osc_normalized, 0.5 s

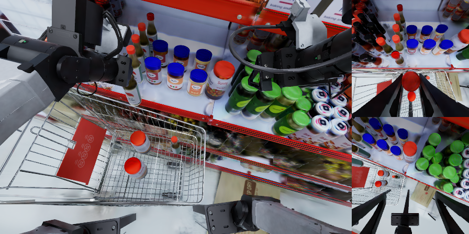R 277 -269 311, 45 2 -89, 2 -100 -1, 98. L 399 73 236, 64 -27 -72, -38 -93 1, 32. Camera 61 -9 583, 45 -11 -88, -12 -99 6

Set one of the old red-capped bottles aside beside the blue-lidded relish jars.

[0.000, 0.000, 0.000, 0.000, 0.000, 0.000, -1.00, -0.085, -0.328, -0.023, -0.001, 0.020, -0.104, 1.00]
